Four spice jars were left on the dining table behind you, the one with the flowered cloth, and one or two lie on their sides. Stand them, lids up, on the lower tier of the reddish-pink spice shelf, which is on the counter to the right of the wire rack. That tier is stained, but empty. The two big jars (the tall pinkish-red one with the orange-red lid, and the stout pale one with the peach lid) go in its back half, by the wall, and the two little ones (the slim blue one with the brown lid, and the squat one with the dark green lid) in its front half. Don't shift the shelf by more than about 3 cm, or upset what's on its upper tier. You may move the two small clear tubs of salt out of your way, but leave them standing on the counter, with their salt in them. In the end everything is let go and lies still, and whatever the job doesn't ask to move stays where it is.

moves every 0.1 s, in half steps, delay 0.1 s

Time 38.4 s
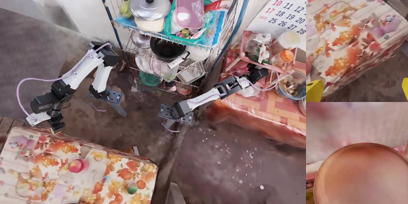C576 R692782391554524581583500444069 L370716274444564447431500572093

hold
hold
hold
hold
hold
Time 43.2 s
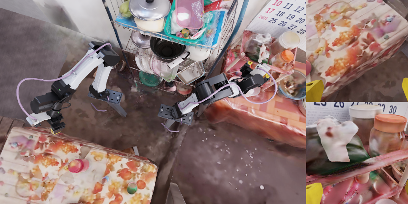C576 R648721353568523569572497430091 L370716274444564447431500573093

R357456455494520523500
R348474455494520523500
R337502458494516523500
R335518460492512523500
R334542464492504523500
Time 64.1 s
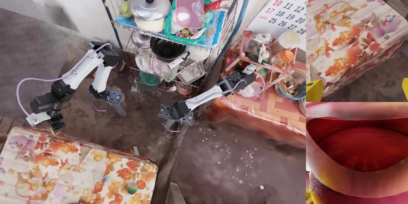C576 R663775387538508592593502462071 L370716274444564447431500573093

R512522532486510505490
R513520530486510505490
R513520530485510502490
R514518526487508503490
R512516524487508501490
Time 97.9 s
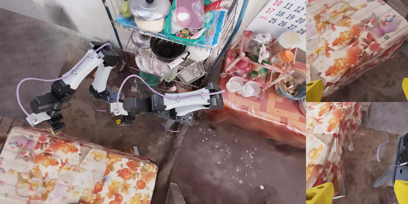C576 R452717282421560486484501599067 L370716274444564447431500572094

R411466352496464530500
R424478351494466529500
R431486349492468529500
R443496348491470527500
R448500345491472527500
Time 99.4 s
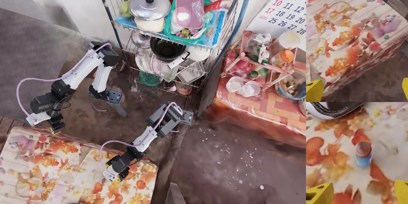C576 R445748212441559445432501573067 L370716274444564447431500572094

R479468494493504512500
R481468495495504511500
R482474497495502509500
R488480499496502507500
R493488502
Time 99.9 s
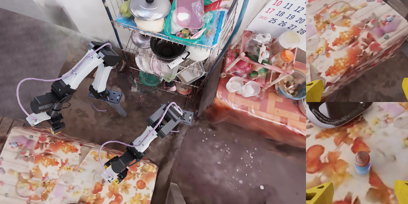C576 R443745211438555443432501574067 L370716274444564447431500572094

R498494501
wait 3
R489512493506500502500
R476526481510502503500
R463544467512502503500
R460564462514502502500
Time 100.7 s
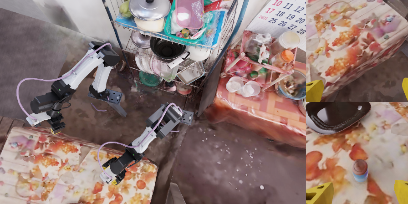C576 R439744209436553444434498575067 L370716274444564447431500572094

R468570465513500499500
R472562466509498498500
R478542475
R484530481
R489524487
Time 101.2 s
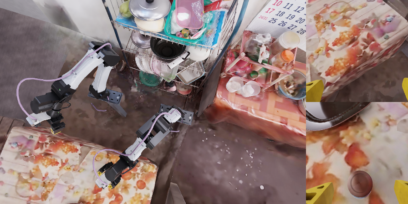C576 R433754203436556448434495575066 L370716274444564447431500572094

R491524487
R494522490
R497522495
R501520498
R501518498
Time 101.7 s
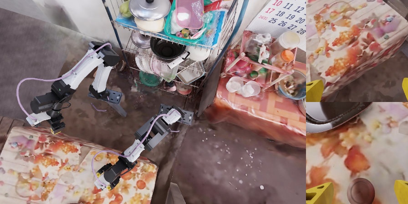C576 R431755201436555447434494575066 L370716274444564447431500572094

R501518498
R501520498
R502518499
R502512499
hold
hold
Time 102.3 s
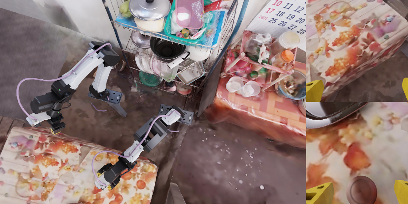C576 R431758201436557448434494575066 L370716274444564447431500572094

R501498498500500500460
R501498498500500500460
R502500499500500500460
R502500499500500500471
R502500501501500498472
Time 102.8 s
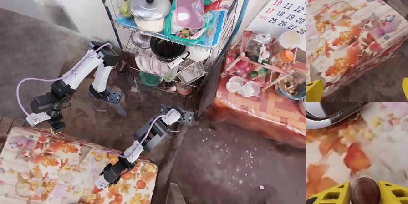C576 R431757201436557448434494575029 L370716274444564447431500572094

R502500501500500500472
hold
R503482503501500498490
R507462504503500497490
R505450503501500498490
R502438501
R498440499
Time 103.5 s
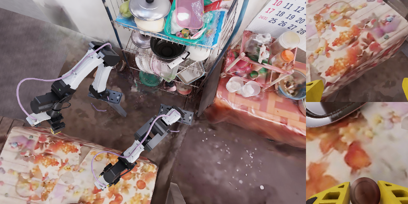C576 R432757202437559449433494574029 L370716274444564447431500572094

R497446497495500503490
R500458500
R501466502
R501464502
R500464500
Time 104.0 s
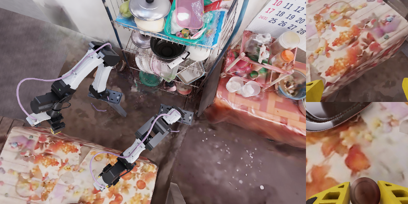C576 R431754201438559449433494574029 L370716274444564447431500572094

R500466500
R500478500
R500492500
R501504502
R501506502
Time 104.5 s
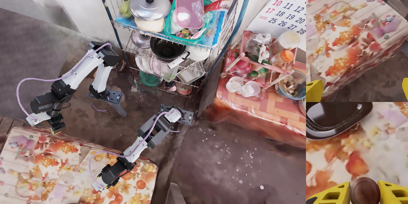C576 R431749201436557448434494574029 L370716274444564447431500572094

R499504502
R499504502
R499504502
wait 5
R506488508503500497490
R512472516508500492490
R511430536506504491490
R503386551503508495490
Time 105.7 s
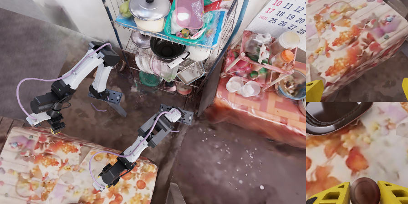C576 R433749203438560450433494574029 L370716274444564447431500572094

R496370584499514498490
R496380615499518498490
R505412642500524494490
R518444656503526490490
R534470660504526486490
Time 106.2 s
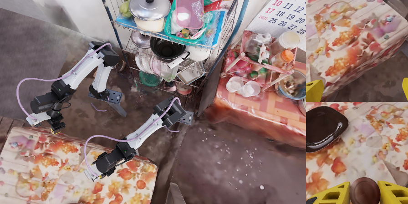C576 R431720226429556457445495583029 L370716274444564447431500572094

R542478658504526486490
R553480657501528488490
R562480655501530490490
R571490654501532490490
R575498653499534489490
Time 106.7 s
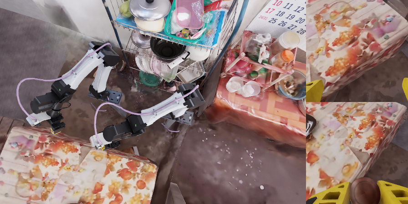C576 R438711256423557471463497593029 L370716274444564447431500572094

R582512650499536487490
R589520648499538487490
R595528641497542487490
R600534637497544489490
R603540631497548489490
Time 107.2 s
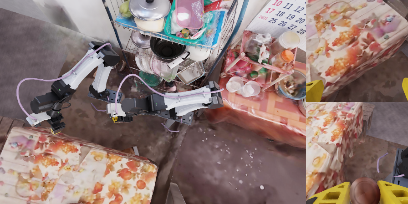C576 R454707289417555494492498600029 L370716274444564447431500572094

R606546630497552489490
R607546626494558490490
R607546624494564492490
R607540624495568495490
R607534626495572495490
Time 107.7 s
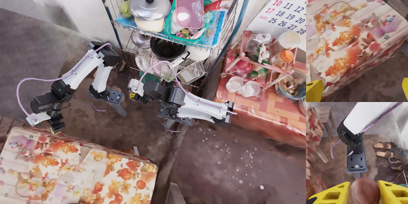C576 R479709321422552535541500591029 L370716274444564447431500572094

R612526621497576497490
R616526614495576497490
R629520597497576497490
R638518589497578497490
R645518568497578497490
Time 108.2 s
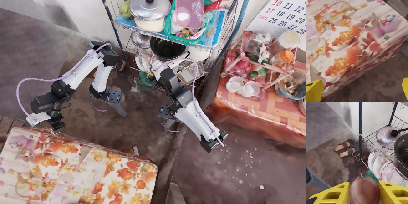C576 R506710346455550574586501551029 L370716274444564447431500572094

R651518553496578499490
R659516534498578499490
R662512521500578500490
R661506502504578499490
R658500491506576500490
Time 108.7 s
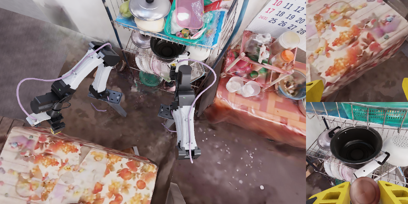C576 R541710353507550587600501492029 L370716274444564447431500572094

R662498483505572497490
R668498485503570497490
R672488490503560495490
R674474499506548491490
R676470508508532486490
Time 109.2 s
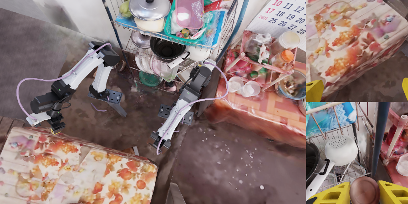C576 R573711347548550572583501444029 L370716274444564447431500572094

R678462515510520480490
R676474523510504478490
R675486526509496475490
R669510527507486475490
R661522527507480475490
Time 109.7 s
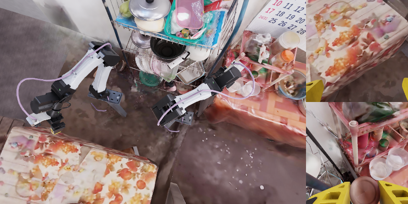C576 R612720346560554559570501428029 L370716274444564447431500572094

R650540528509474473490
R642558528509472473490
R621586528509468473490
R605602526509466475490
R584612520508466479490
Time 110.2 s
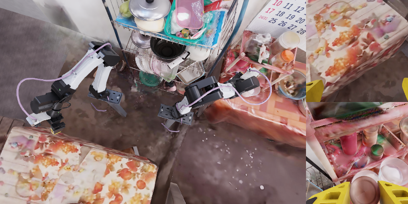C576 R639742347555551566577501436029 L370716274444564447431500572094

R567616514507470481490
R550592515507474483490
R536572520506478487490
R530538527505482489490
R527518530505486491490
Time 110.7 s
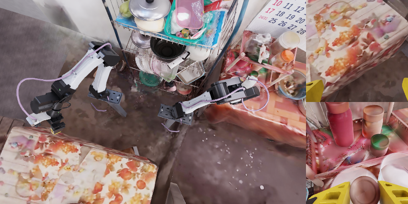C576 R648762348548549572583501444029 L370716274444564447431500572094

R517510523503488495490
R504514516501490496490
R494518513500492500490
R491522510499492502490
R491522510499492502490
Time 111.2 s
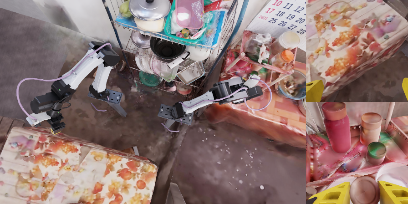C576 R652761349549546574584499445029 L370716274444564447431500572094

R491522510499492502490
R492520508499494502490
R494510507
R499502504
hold
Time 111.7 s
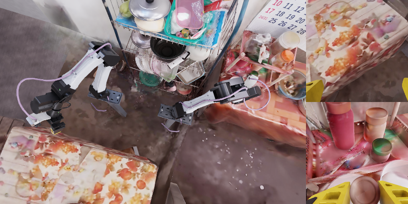C576 R650764351546547575585500448029 L370716274444564447431500572094

hold
hold
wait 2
R506494524507494496490
R514488549515488492490
R518488565519486491490
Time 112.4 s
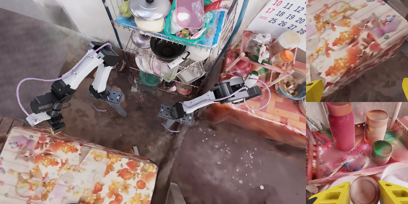C576 R651764352546545577586498449029 L370716274444564447431500572094

R517488569519484493490
R516498562516488494490
R518506557516490496490
R514526549508492500490
R511544542503494505490
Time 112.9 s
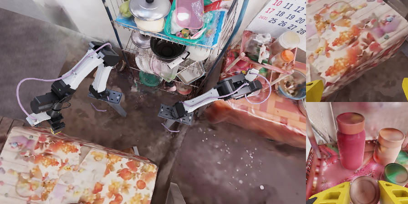C576 R655765365540535585591497459029 L370716274444564447431500572094

R506562531493500512490
R504578522483504518490
R502582517476508520490
R503586513469510523490
R503572513468510520490
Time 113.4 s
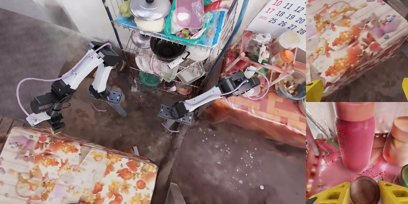C576 R657776373535541584592500461029 L370716274444564447431500572094

R505560512468510518490
R504540507473508516490
R503530503478508513490
R501524496480508511490
R500524494483508510490
